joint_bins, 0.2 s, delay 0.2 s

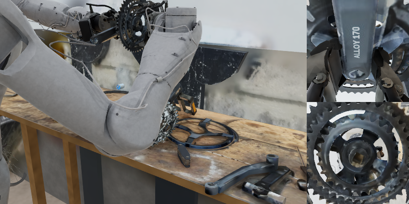R joints -38 -64 69 -93 38 35 48, 523 -35 298, 35 94 -2, 0 -2 -100, 120. L joints -21 -43 23 -92 95 25 31, 489 7 294, 19 -98 -1, 25 5 -97, 32. Camera -110 -767 360, 64 70 -32, 74 -67 0

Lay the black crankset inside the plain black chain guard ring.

136 138 123 126 118 124 133 255 117 140 131 111 117 98 113 0
